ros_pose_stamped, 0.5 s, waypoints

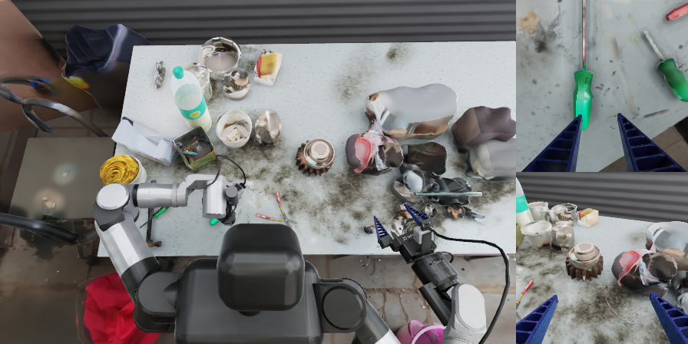R 242 -427 258, 90 34 -27, 36 -93 2, 103. L 265 117 60, 0 -1 -100, -66 -75 1, 41. Camera 52 -25 1171, 33 1 -94, 0 -100 -1
right_pose: {position: {x: 0.2423, y: -0.4271, z: 0.2584}, orientation: {x: -0.782, y: -0.152, z: -0.595, w: 0.104}}
right_gripper: {position: 0.1034}
left_pose: {position: {x: 0.2652, y: 0.1174, z: 0.0597}, orientation: {x: 0.936, y: -0.353, z: 0.000, w: 0.004}}
left_gripper: {position: 0.0411}

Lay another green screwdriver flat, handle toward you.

left_pose: {position: {x: 0.2765, y: 0.1376, z: 0.0474}, orientation: {x: 0.916, y: -0.401, z: 0.000, w: -0.001}}
left_gripper: {position: 0.0413}
